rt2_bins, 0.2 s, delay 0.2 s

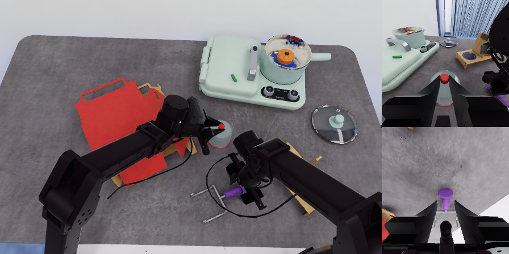R 228 -162 37, -7 19 -98, -92 -39 -1, 42. L 396 -117 117, 22 -89 -40, -97 -24 0, 19. Camera 0 2 850, 48 -4 -88, -2 -100 3

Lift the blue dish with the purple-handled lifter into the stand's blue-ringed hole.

0 128 129 123 128 128 128 134 128 128 128 128 128 128 255
